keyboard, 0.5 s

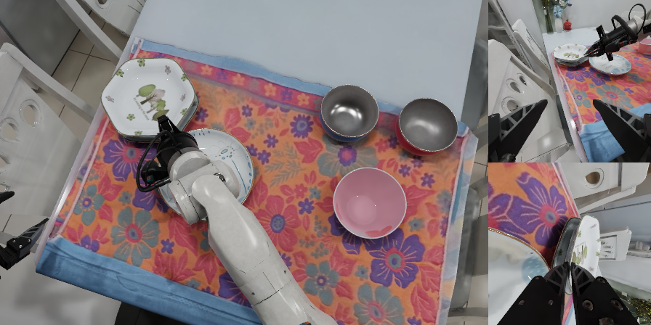R -159 877 376, -40 61 68, -29 -79 54, 5. L -403 818 192, 47 60 65, 80 1 -60, 82. Camera 942, 0 94 33, 100 0 0

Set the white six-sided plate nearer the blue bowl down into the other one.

R> f12 w1 k1 x5
